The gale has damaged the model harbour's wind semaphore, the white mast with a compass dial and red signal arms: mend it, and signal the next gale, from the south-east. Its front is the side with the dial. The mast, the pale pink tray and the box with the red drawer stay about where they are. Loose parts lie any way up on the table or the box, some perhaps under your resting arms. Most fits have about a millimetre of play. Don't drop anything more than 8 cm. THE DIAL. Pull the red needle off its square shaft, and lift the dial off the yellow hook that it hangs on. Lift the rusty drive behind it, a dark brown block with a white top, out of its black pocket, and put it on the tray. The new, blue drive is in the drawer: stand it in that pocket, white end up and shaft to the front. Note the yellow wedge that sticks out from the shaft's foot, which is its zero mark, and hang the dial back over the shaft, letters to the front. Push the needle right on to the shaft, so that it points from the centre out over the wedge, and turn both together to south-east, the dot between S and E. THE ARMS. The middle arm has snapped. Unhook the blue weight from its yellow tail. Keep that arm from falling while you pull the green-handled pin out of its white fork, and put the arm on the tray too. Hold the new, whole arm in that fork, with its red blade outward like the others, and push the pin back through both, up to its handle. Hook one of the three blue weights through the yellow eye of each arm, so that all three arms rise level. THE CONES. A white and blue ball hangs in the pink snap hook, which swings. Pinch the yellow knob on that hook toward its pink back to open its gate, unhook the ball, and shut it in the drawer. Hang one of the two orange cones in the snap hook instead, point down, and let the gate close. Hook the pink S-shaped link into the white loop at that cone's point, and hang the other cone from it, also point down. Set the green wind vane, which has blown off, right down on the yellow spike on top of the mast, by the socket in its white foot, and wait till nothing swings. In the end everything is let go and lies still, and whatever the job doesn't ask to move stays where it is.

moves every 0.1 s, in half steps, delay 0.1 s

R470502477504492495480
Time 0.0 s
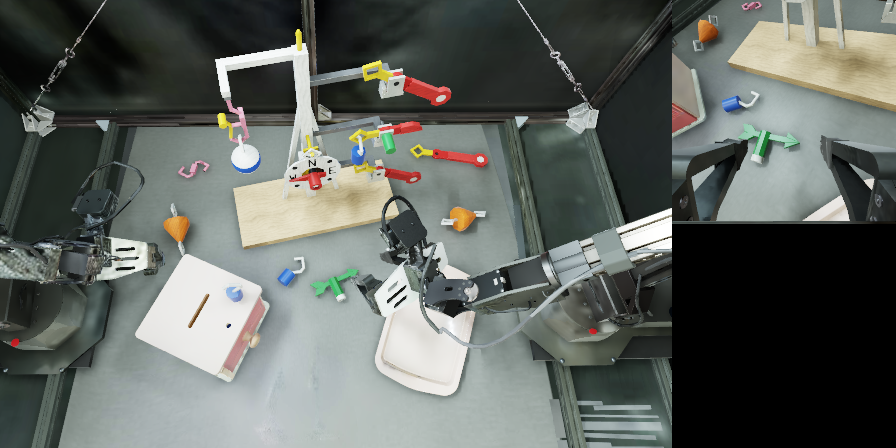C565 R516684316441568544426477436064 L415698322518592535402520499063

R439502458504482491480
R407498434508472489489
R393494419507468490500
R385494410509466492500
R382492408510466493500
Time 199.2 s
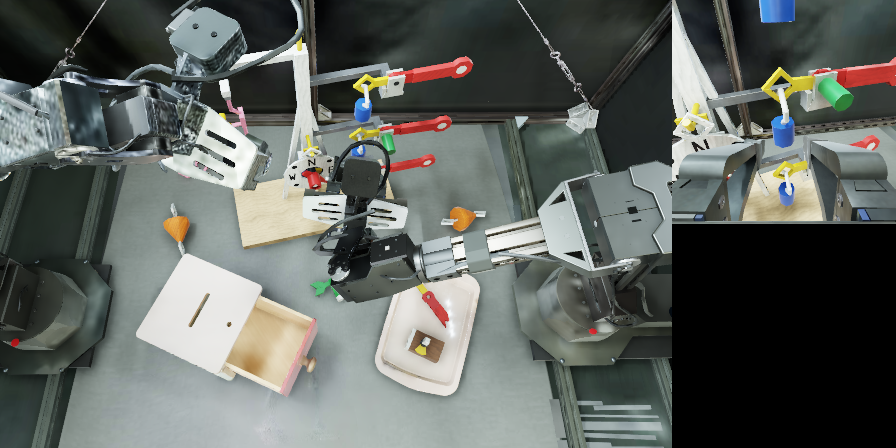C565 R511656350508527596400496509033 L475612328526582550408506539047

L469516567518404513500
L468504556521414506500
L466496547524424501500
L475488529517454498500
L485486513508480496500
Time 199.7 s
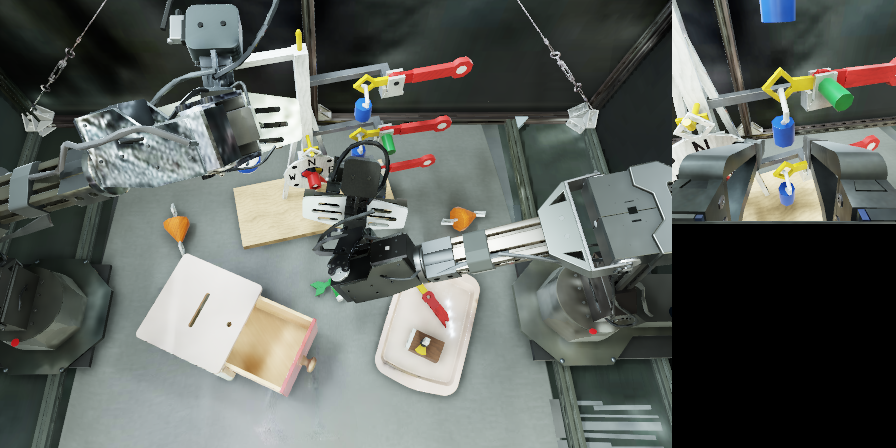C565 R511656350508527596400496509033 L470616339485575565402498480047

L491488506502494497500
L495488504
L494488505
L492488504
L495490504
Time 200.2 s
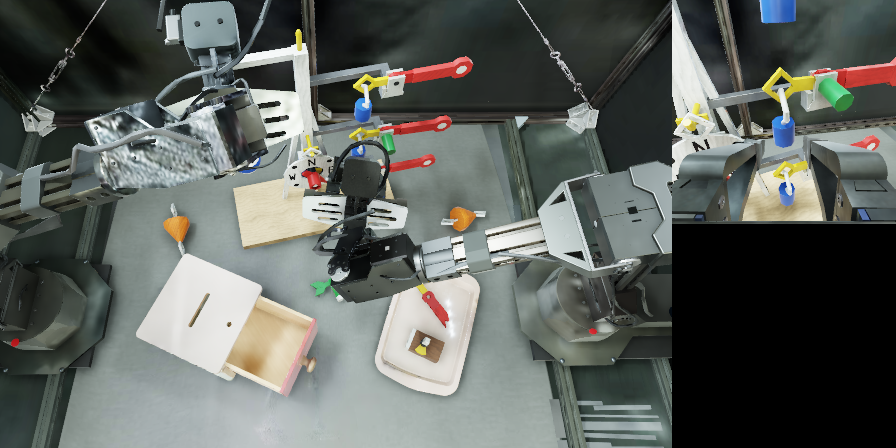C565 R511656350507527596400496509033 L470615339484574565402498478047

L493490502
L494492501
L496494502
L498496499
hold
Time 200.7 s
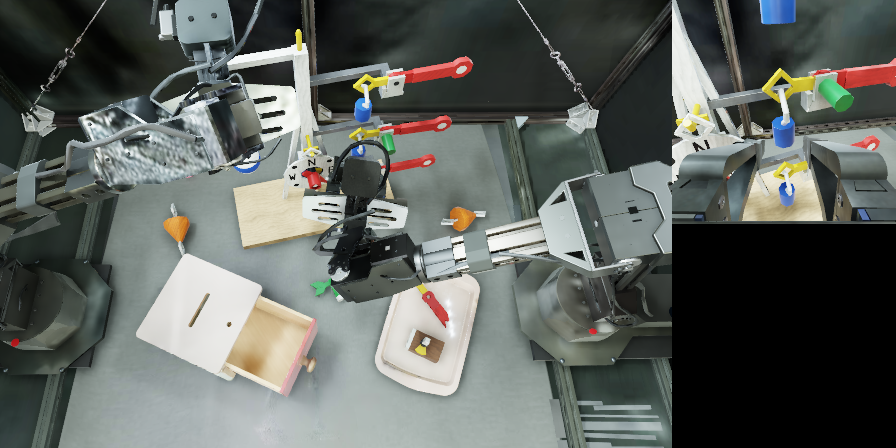C565 R511655350507527596400496509033 L469614339485574565403499478047

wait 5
L494510511
L486518522500500497500
L484530531
L486538535
L494538528
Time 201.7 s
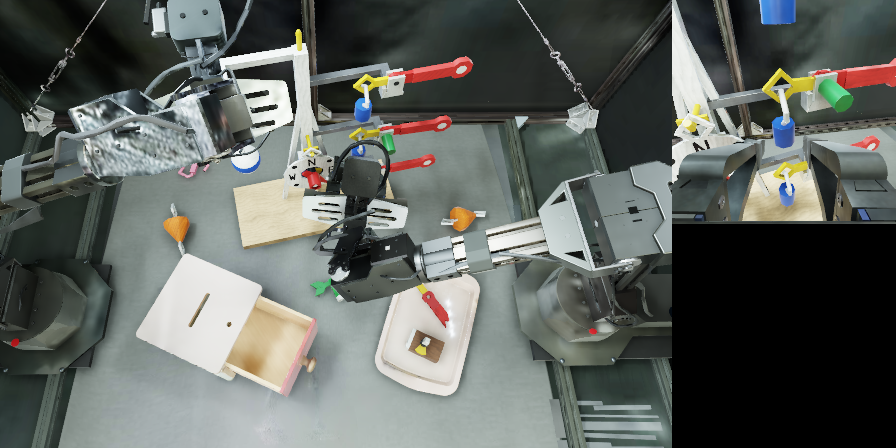C565 R511655350507527596400496509033 L467617344486574565403502477047

L501536521499500504500
L502526511
L502518504
L503514500499500504491
L502514501499500504491
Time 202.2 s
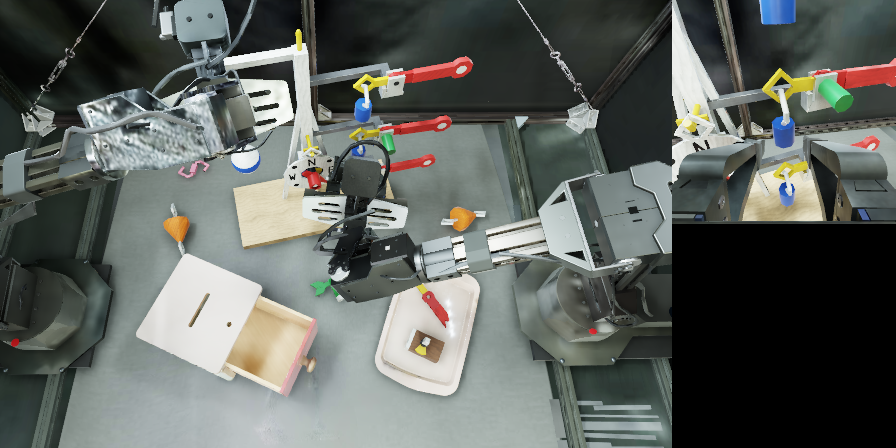C565 R511655350507527596400496509033 L467620346486574566403502477043

L502514501499500504494
L502514501
L502510501
L503508500
L502508501499500502494
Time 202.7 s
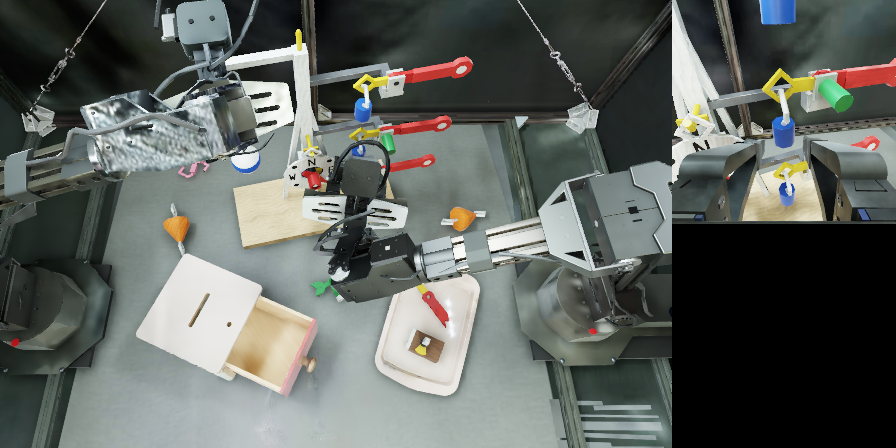C565 R511655350507527596400496509033 L467621346485574565403500477038

L500504500499500502494
hold
hold
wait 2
L502500501500500500493
L504500501500500500493
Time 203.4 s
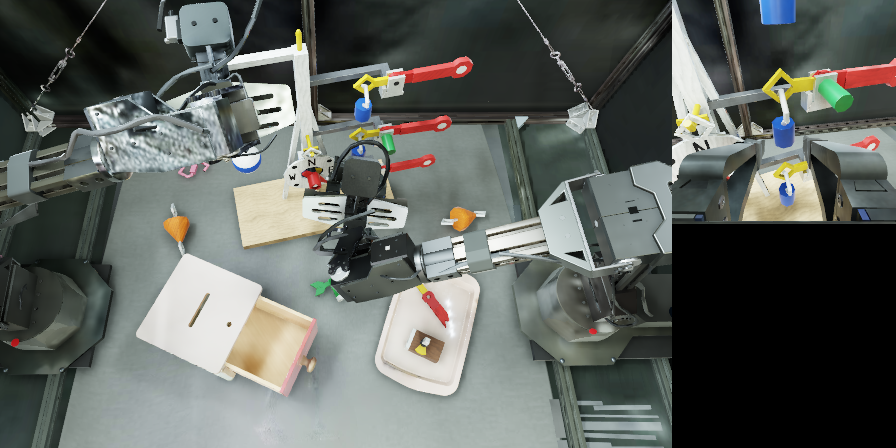C565 R511655350507527596400496509033 L467622346485574565403500477033

L506500502500500500489
L507498500498500499493
L509496502500500497490
L508494503500500497493
L506494502501502498488
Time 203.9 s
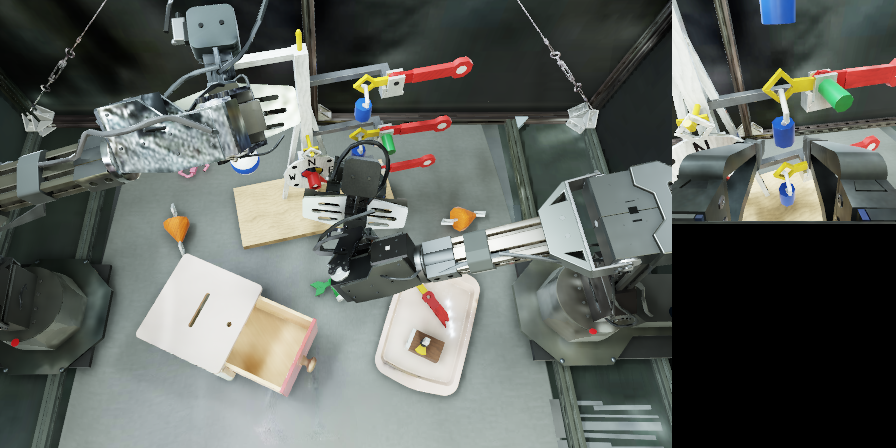C565 R511655350507527596400496509033 L468622347484574565403499476021

L503494502500500500488
L504494501501502498489
L504496501
L502494501
L502494501
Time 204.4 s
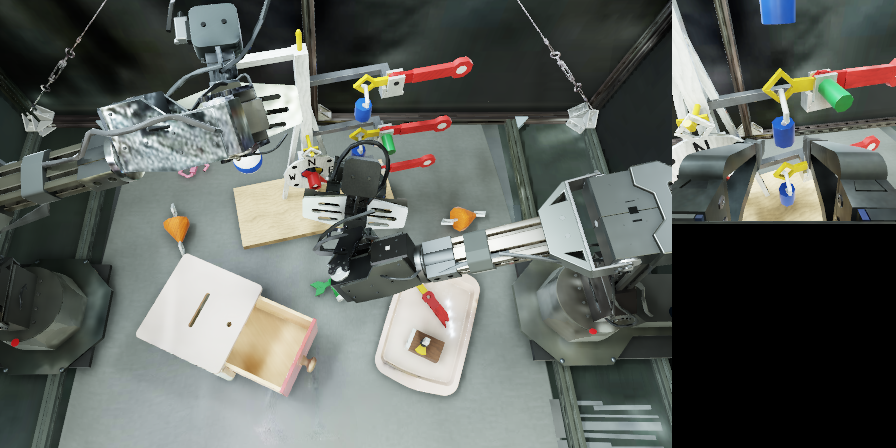C565 R511655350507527596400496509033 L469622347484574565403499476021

L500496500
hold
hold
L498496499
L497496498
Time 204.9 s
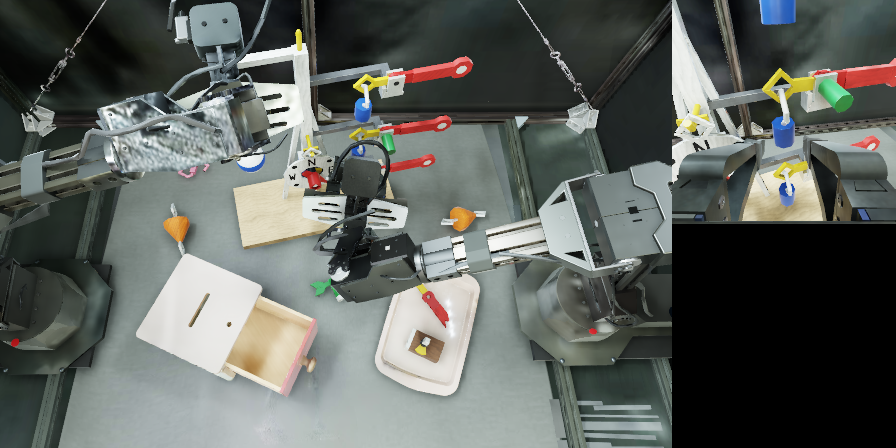C565 R511655350507527596400496509033 L469622347485574565403500477020

L497496498
hold
L497496498
hold
L498496499
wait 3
R474506488512484497531
R448512476526470495531
R421506462538456496518
R407496457544450501500
R401484465542450507500
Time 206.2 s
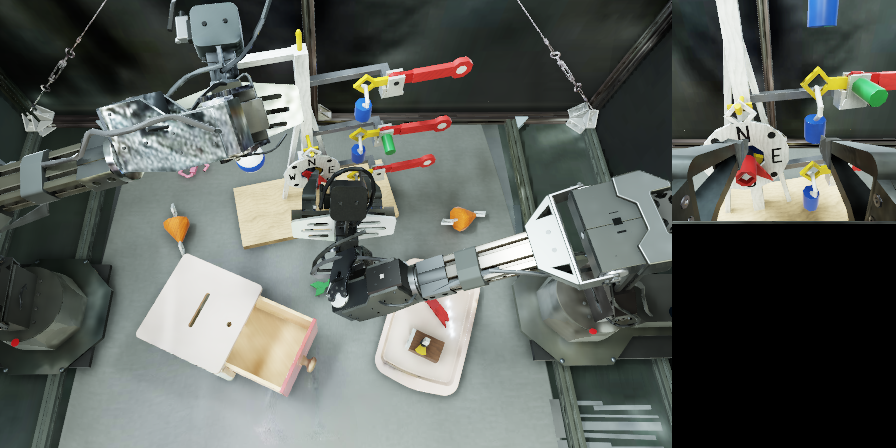C565 R499655345485508599401496485063 L469622347485574565403500477020

R401482472538452509500
R407482480534456508500
R415488486531460506500
R426480494527466508500
R436470502523472510500
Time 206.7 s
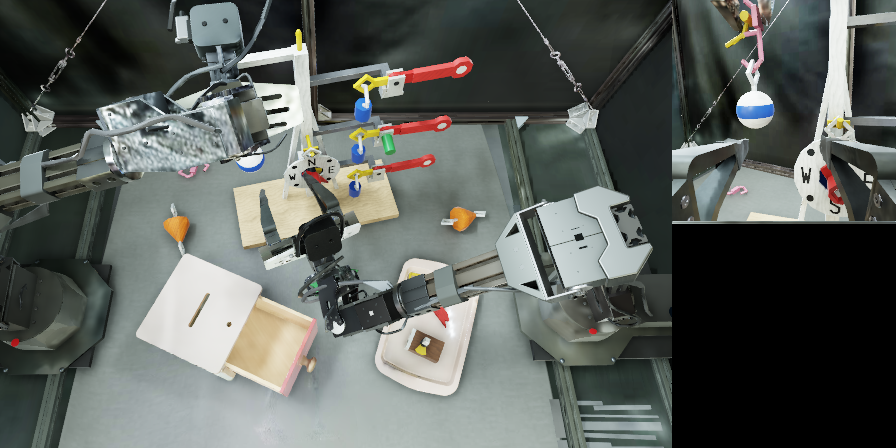C565 R479650338453482586412499452063 L469622347485574565403500478020

R461476508512484507500
R482490507506494502500
R494498508
R498502506
R501502508
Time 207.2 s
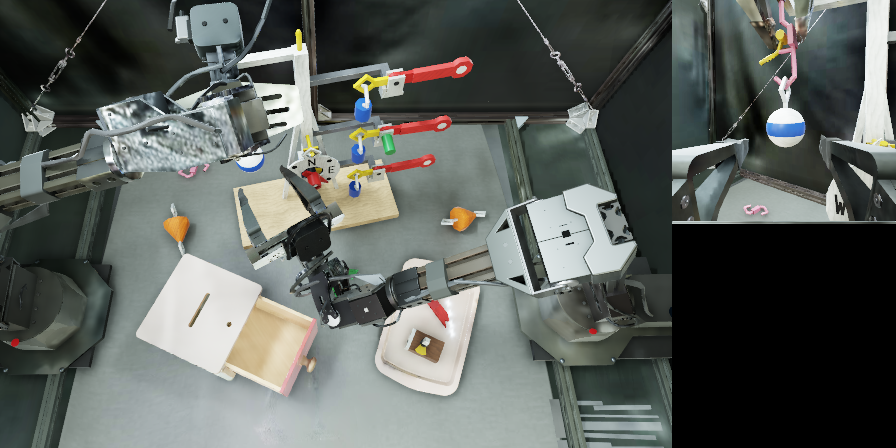C565 R474647338447475581416500445063 L469622347485574565403500478020

R501502508
R501502508
R501502508
R502502504
hold
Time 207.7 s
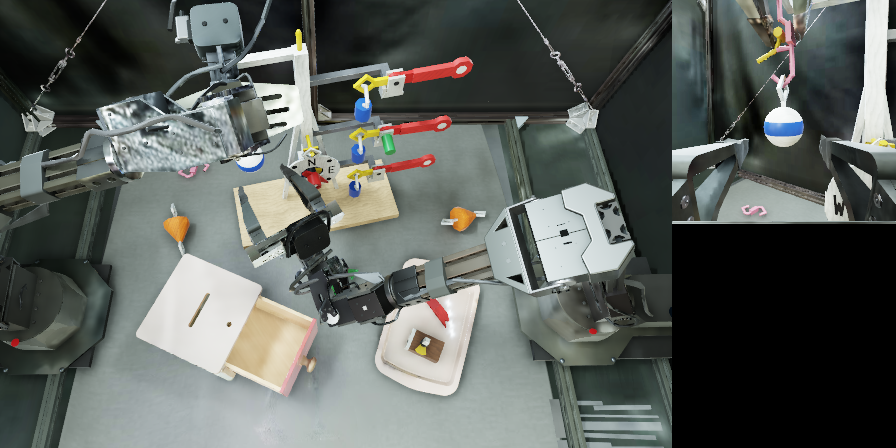C565 R474647339447475581416500446063 L469622347485574565403500478020

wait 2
R484492521
R470486543500498500500
R470484550
R477488543
R485492519
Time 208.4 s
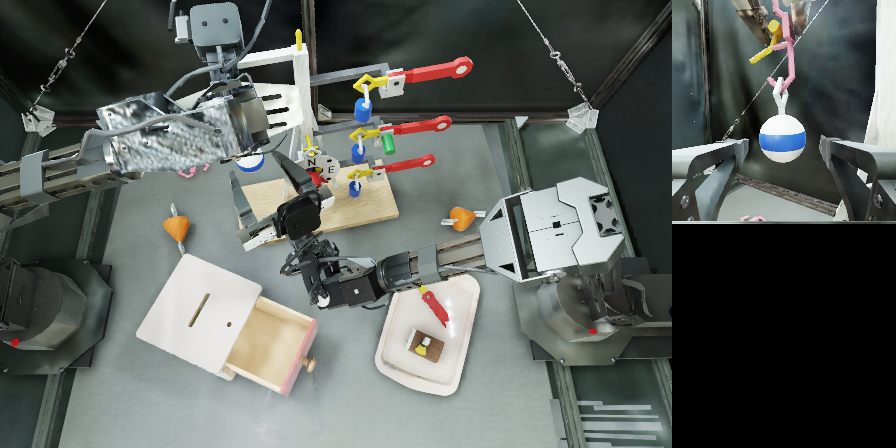C565 R470645347448476582416498446063 L469622347485574565403499478020

R490496503
R494496498
R495500496
hold
R498500496
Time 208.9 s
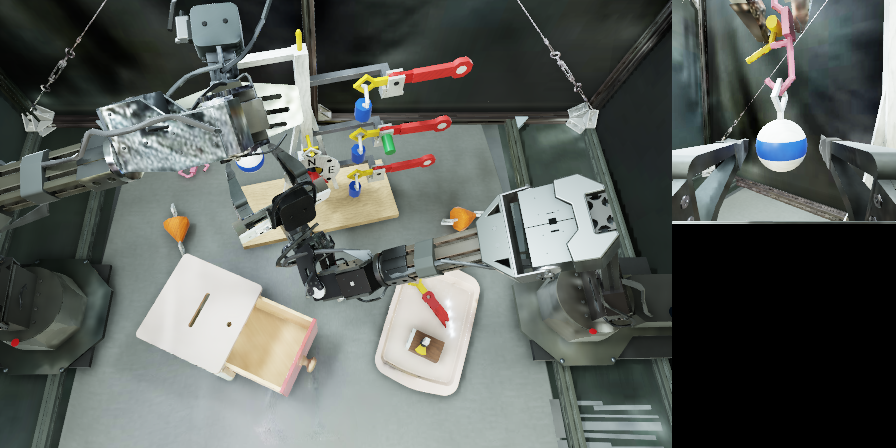C565 R469645347447476581416498445063 L469622347485574565403499478020

R498498496500498500466
R498498499500498500466
R500498497500500500479
R501498498500500500487
R500500500500500500488
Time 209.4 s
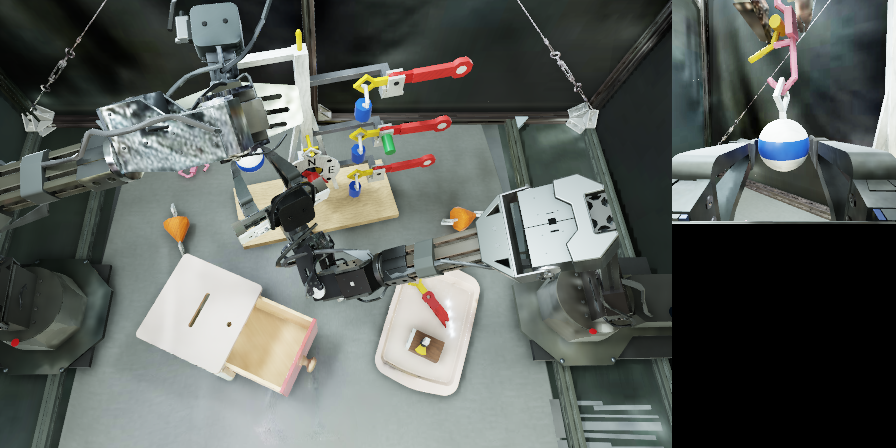C565 R469645347447476581417499445043 L469622347485574565403499478020

R500498500500500500488
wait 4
R506484502502500497490
R510470503503500492490
R503480500502500491490
R495502496500500493490
R491502496
R488498493
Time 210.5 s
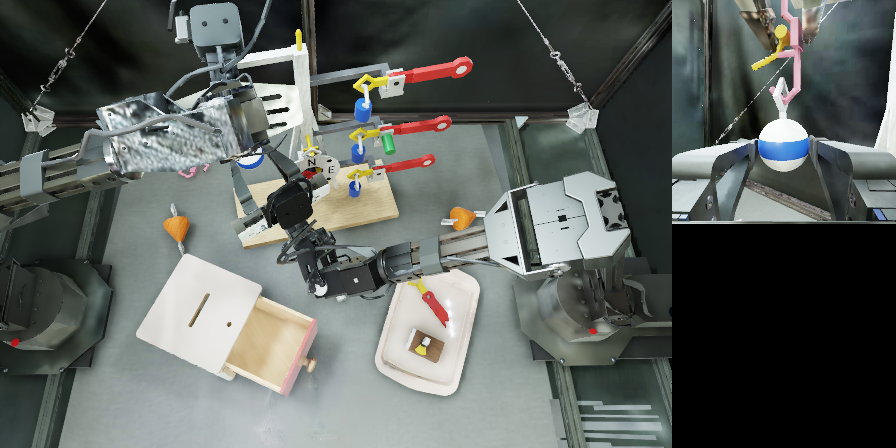C565 R468643347446477581417504445043 L469622347485574565403499478020

R488496496
R487496498
R490498497
R494500498
R490506497
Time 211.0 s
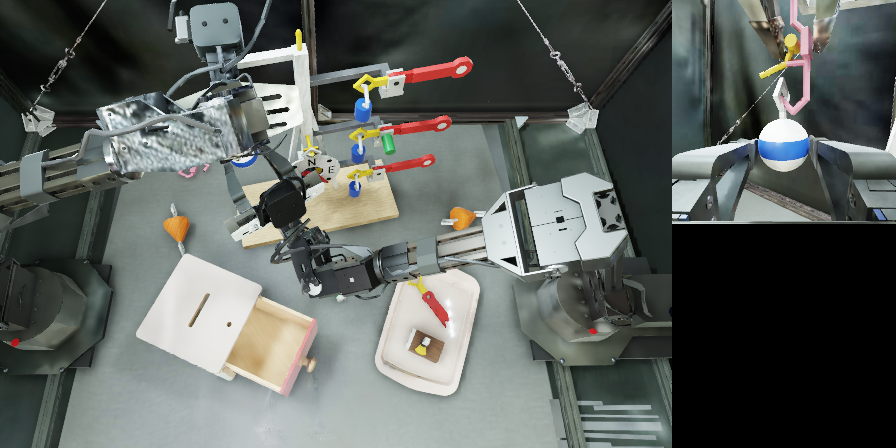C565 R467641347446477581417504445043 L469622347485574565403499478020

R486506495
R486508495
R484510495
R482508494
R484508495
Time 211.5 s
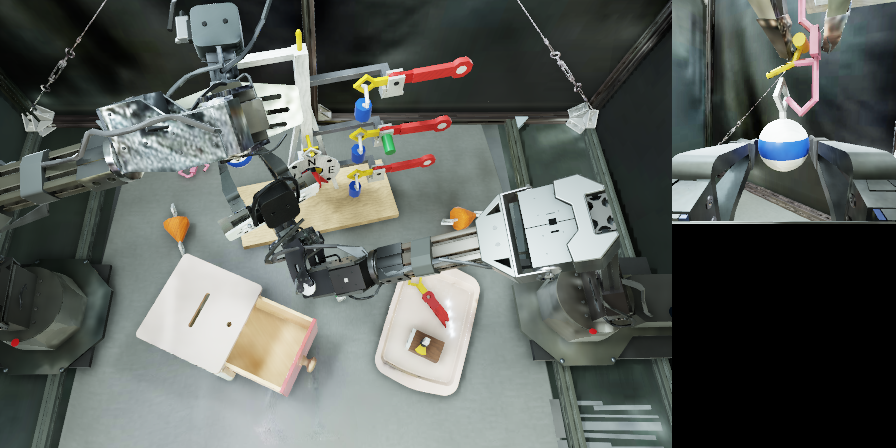C565 R464641347446477581416504445043 L469622347485574565403499478020

R489508494
R494508495
R496508495
R496506495
R496506495
R496506495
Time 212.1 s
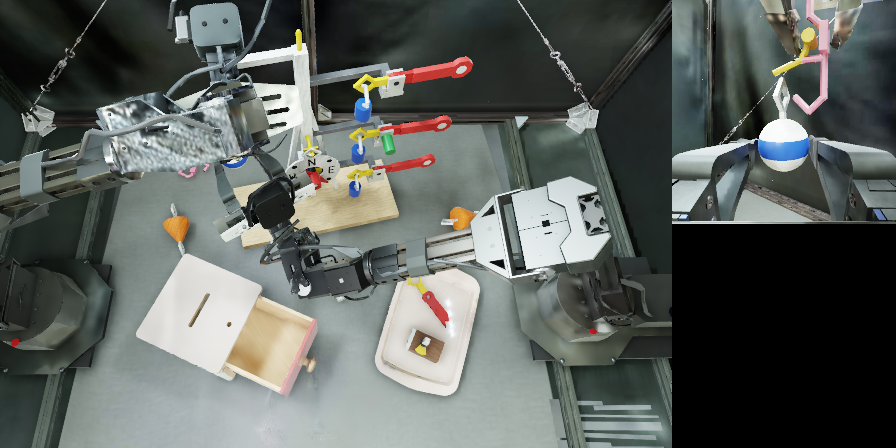C565 R463642347446477581416504445043 L469622347485574565403499478020

hold
hold
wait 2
R489504494498500499490 L500500500
R477512487495502496490
R490508467483506489490
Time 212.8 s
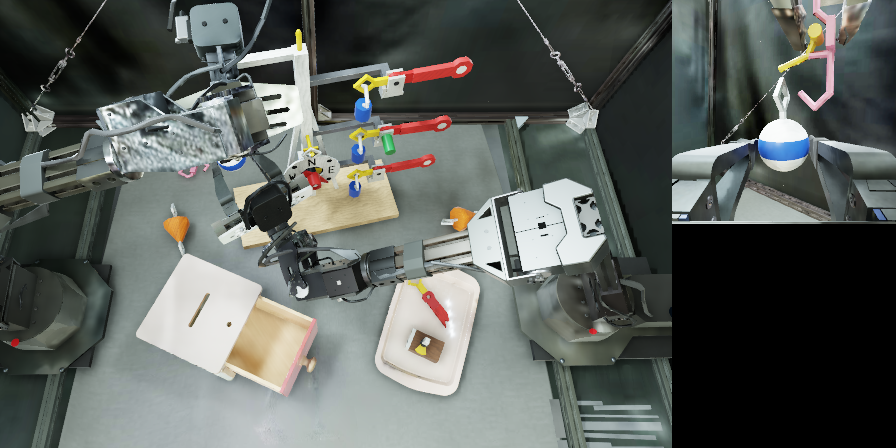C565 R461643346446479581416505446043 L469622347485574565403499478020

R506504452472512484490
R520514430459512474490
R527516418451510468490
R532524411445504463490
R533532407442500461490
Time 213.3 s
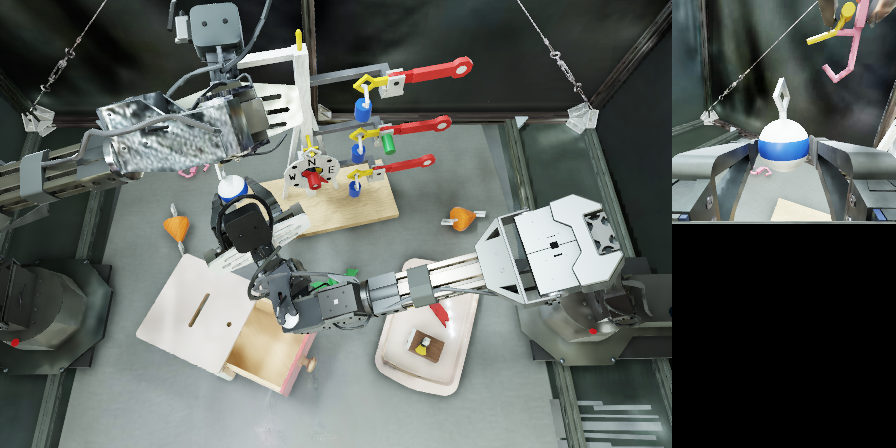C565 R465650331453515587414513451043 L469622347485574565403499478020

R535532404440494460490
R537530402439488458490
R536530399439482458490
R536526394439476458490
R534526395440472460490
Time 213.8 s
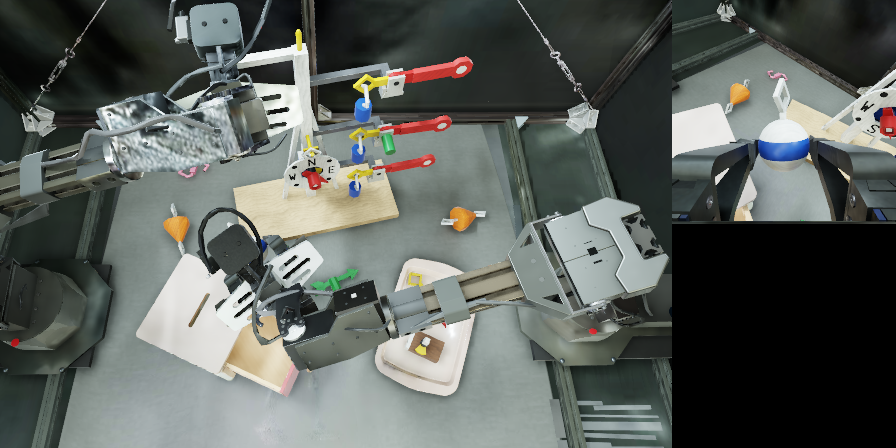C565 R473661310462567564426520436043 L469622347485574565403500478020

R534522395441468462490
R532532396442464464490
R531536400444464465490
R526530409449466471490
R522524421453470476490
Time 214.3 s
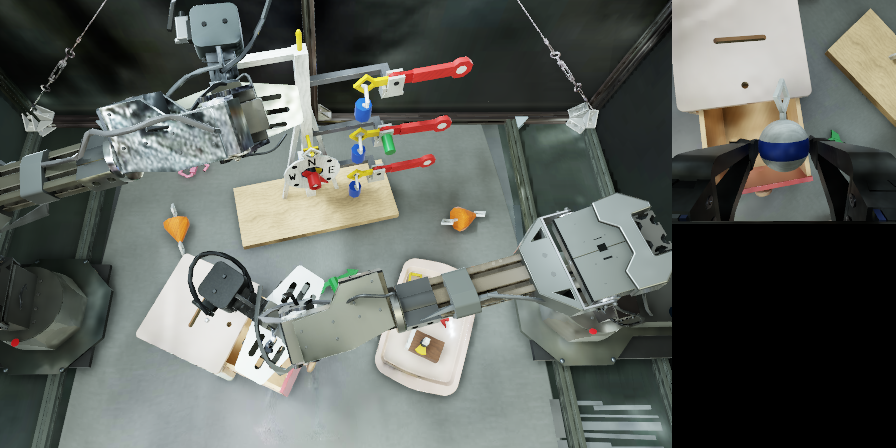C565 R481670286476595521453508412043 L469622347485574565403500477020

R511512453470482487490
R503506482485494496490
hold
R496498505
R498500506
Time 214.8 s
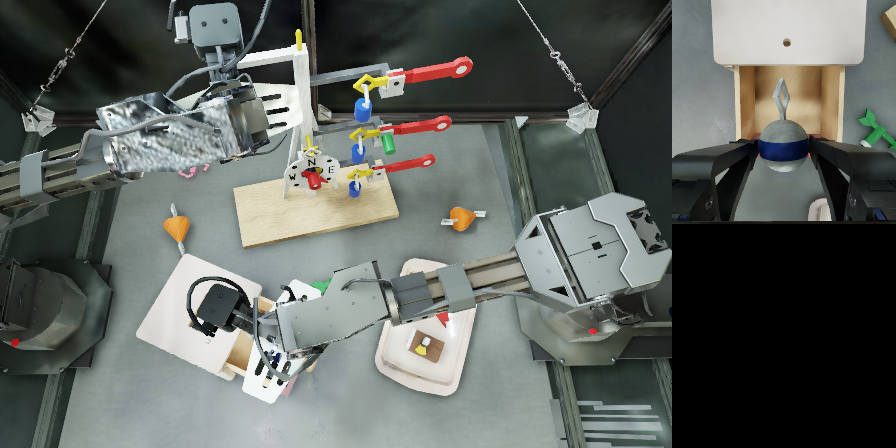C565 R483672279481598507461499408043 L469622347485574565403500477020

R498500506
R498498506
hold
hold
hold
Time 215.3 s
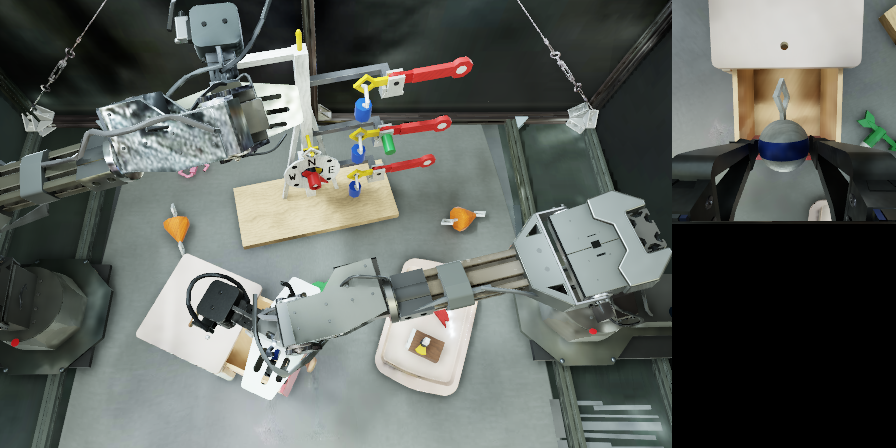C565 R482672280481598507460498408043 L469622347485574565403500477020

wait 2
R500496500
R496530505 L500502500
R494564508501500498490 L500504500
R489584514
R486594515
R486590515
